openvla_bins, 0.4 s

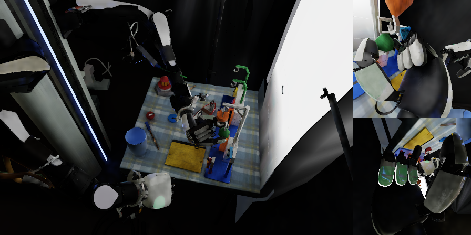R -96 188 741, -16 -43 89, -93 -23 -28, 47, tips 49 113 70, 59 48 82, 27 85 -4, 45 78 -12, 57 81 -32. L 159 52 793, 90 42 11, -28 76 -58, 34, tips 37 -103 73, 40 -46 80, 18 -76 6, 34 -76 -8, 48 -75 -21. Camera 815, 0 -61 -79

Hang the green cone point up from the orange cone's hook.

128 128 128 128 128 128 141 128 128 128 128 128 128 128 128 128 128 128 128 128 128 128 121 127 127 128 128 128 52 128 128 128 128 128 128 128 128 128 128 128 128 128 128 128
